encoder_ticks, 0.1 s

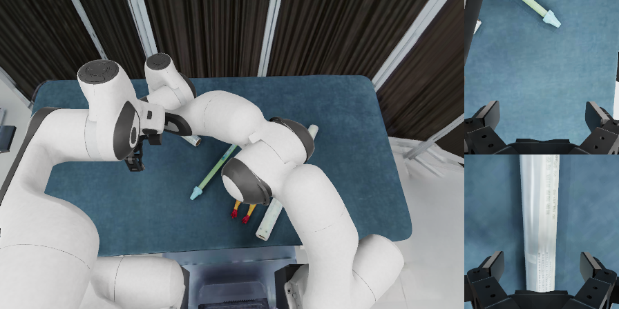R joints 38 53 3 -72 0 132 122, 595 254 59, 6 10 -99, -79 61 1, 76. L joints 0 -41 0 -153 1 112 45, 329 256 303, 0 1 -100, -100 -1 0, 85. Camera -30 31 1057, 42 -2 -91, -1 -100 2
2481,2656,2077,1231,2047,3546,3436,76,2054,1584,2048,304,2056,3326,2556,85

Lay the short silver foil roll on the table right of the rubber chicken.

2483,2708,2076,1263,2046,3579,3438,72,2054,1584,2048,304,2056,3326,2556,85
